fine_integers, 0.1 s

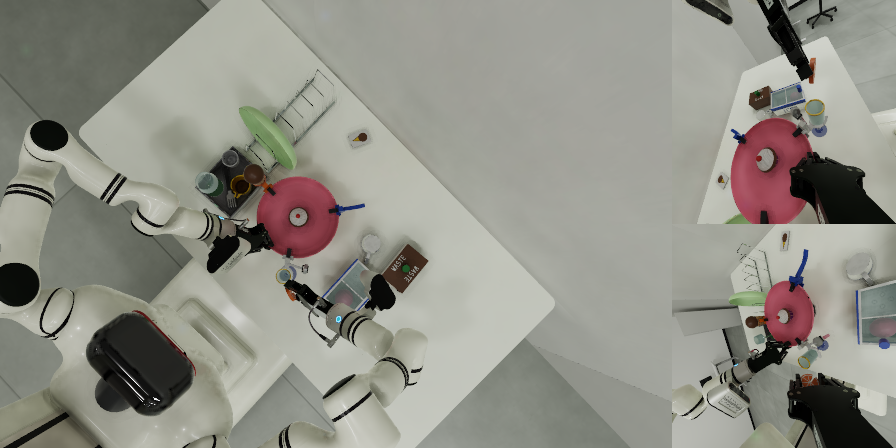R 270 -96 213, -20 69 -70, -15 -72 -67, 38. L 299 30 121, 27 -51 -82, -93 7 -36, 4. Camera 368 -105 1354, 6 4 -100, 68 -73 1
27037,-9579,21287,-23621,874,3158,3798,29883,3040,12112,18574,-22005,8980,421

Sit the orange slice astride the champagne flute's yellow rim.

27093,-8634,20537,-23044,1561,3515,2522,29879,3038,12112,18573,-22008,8997,0
